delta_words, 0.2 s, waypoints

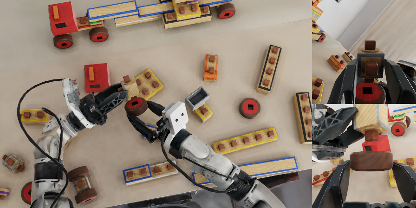R -39 829 260, -78 13 62, 62 33 71, 51. L -75 785 293, 83 -26 50, 23 -65 -72, 31. Camera 929, 0 95 32, 100 0 0

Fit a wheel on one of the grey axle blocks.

R up 4 away 1 tipaway 0 close 41 L left 1 down 1 tipaway 0 close 31
